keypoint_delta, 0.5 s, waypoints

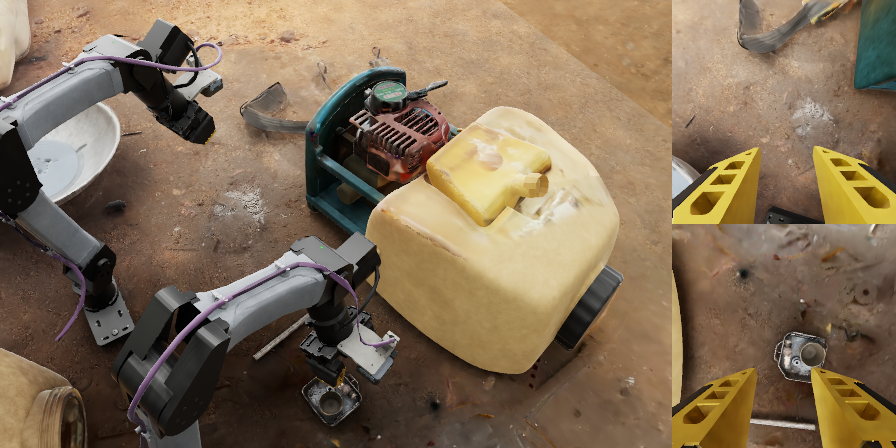R 19 889 380, 25 94 -23, -62 -3 -78, 50. L -268 788 812, 25 91 32, 78 1 -63, 47. Camera 986, 0 80 60, 100 0 0

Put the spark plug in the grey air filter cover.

R492441499509500512497503497 L500500500497500503504500497
